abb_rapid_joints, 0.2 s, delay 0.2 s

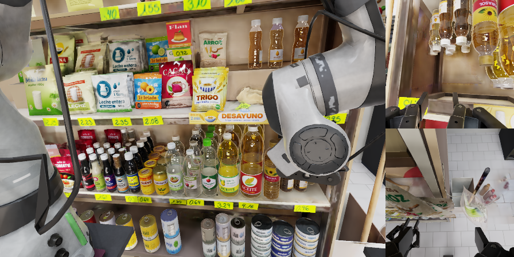R joints -5 -63 -7 -162 -2 127 -8, 349 -370 615, 47 -1 -88, -3 -100 -1, 88. L joints -65 34 -3 -125 120 120 18, 386 -208 294, 91 -25 -33, 26 97 -1, 39. Camera -206 -14 556, 91 20 -37, 18 -98 -8
T_ROB_R: MoveAbsJ [-5.1,-63.3,-6.9,-162.0,-2.0,126.5,-8.0], vmax, fine, tool0;
T_ROB_R: g_MoveTo 88.4;
T_ROB_L: MoveAbsJ [-65.5,34.2,-2.7,-125.0,119.7,119.6,18.4], vmax, fine, tool0;
T_ROB_L: g_MoveTo 39.4;

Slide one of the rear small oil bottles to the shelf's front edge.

T_ROB_L: MoveAbsJ [-63.3,54.5,-3.0,-104.5,118.1,121.2,20.4], vmax, fine, tool0;
T_ROB_L: g_MoveTo 39.6;
